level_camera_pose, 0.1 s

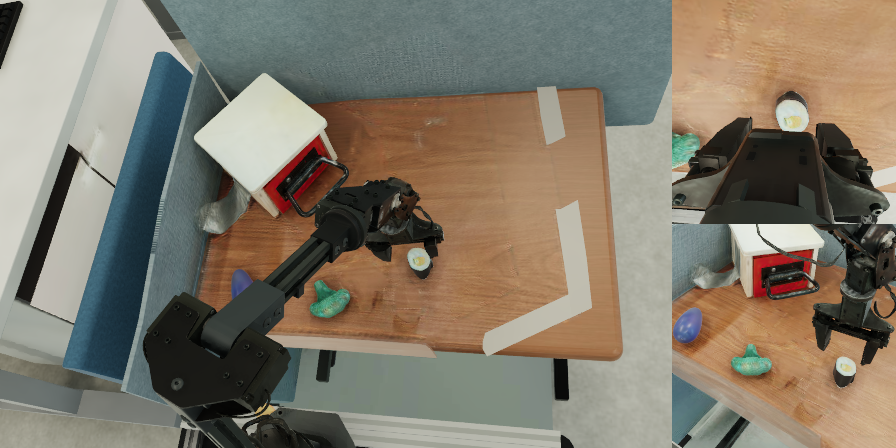R -85 705 296, 0 100 0, 100 0 1, 49. Camera 765, -23 87 43, 97 25 0
R479676324500600500600500501049

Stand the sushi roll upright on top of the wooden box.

R481676324500600499600500496050
